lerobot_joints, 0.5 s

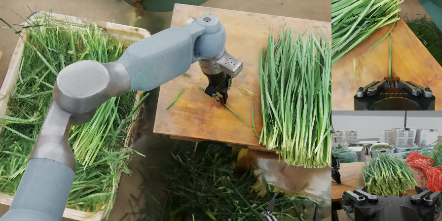R joints -96 77 33 129 11 -13 -4, 423 -200 127, 95 17 -24, 17 -98 -2, 104. L joints -20 -71 66 -43 -22 6 70, 609 75 11, -8 -33 -94, -97 23 0, 6. Camera 141 14 1169, 30 16 -94, 49 -87 0
{"right_j1.pos": -96.4, "right_j2.pos": 77.5, "right_j3.pos": 32.6, "right_j4.pos": 128.6, "right_j5.pos": 11.0, "right_j6.pos": -13.3, "right_j7.pos": -3.6, "right_grip.pos": 100, "left_j1.pos": -19.9, "left_j2.pos": -71.1, "left_j3.pos": 66.1, "left_j4.pos": -43.4, "left_j5.pos": -21.7, "left_j6.pos": 6.1, "left_j7.pos": 69.6, "left_grip.pos": 6}

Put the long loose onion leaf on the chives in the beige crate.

{"right_j1.pos": -96.4, "right_j2.pos": 77.5, "right_j3.pos": 32.6, "right_j4.pos": 128.6, "right_j5.pos": 11.0, "right_j6.pos": -13.3, "right_j7.pos": -3.6, "right_grip.pos": 100, "left_j1.pos": -24.2, "left_j2.pos": -63.8, "left_j3.pos": 65.5, "left_j4.pos": -53.8, "left_j5.pos": -22.3, "left_j6.pos": 10.1, "left_j7.pos": 72.1, "left_grip.pos": 0}
